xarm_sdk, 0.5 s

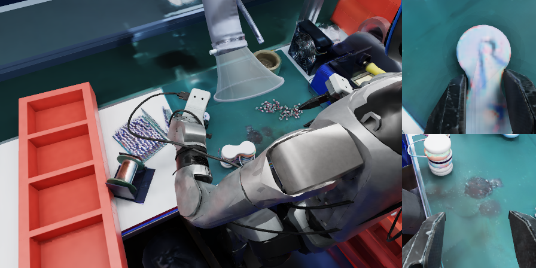R 168 -72 101, 31 82 -49, 93 -36 -1, 43. L 312 141 15, 48 -47 -74, -70 -72 1, 23. Camera -83 324 642, 49 -23 -84, -43 -91 0
right.set_servo_cartesian([168.3, -72.4, 100.6, -179.2, -60.7, 68.3])
right.set_gripper_position(444)
left.set_servo_cartesian([312.1, 140.8, 15.0, 179.5, -42.0, -44.0])
left.set_gripper_position(235)

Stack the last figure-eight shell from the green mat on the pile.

right.set_servo_cartesian([168.1, -72.5, 100.5, -179.1, -60.7, 68.3])
right.set_gripper_position(455)
left.set_servo_cartesian([311.8, 140.6, 38.6, 179.3, -42.5, -43.6])
left.set_gripper_position(0)
